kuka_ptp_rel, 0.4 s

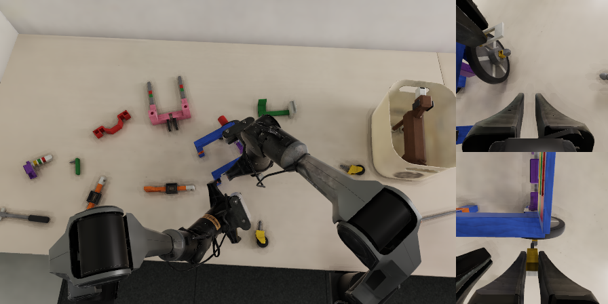R joints 42 108 -77 -2 62 10, 269 -59 95, 3 -5 -100, 54 -84 5, 11. L joints -77 108 -32 -50 -37 54, 200 -16 39, 63 -44 -64, -77 -43 -47, 12. Camera -3 0 878, 37 2 -93, 6 -100 0

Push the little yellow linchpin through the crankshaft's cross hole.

R: PTP_REL {A1 0.03, A2 0.00, A3 -0.04, A4 -0.02, A5 0.06, A6 0.02}
R: GRIP(0.0)
L: GRIP(12.1)
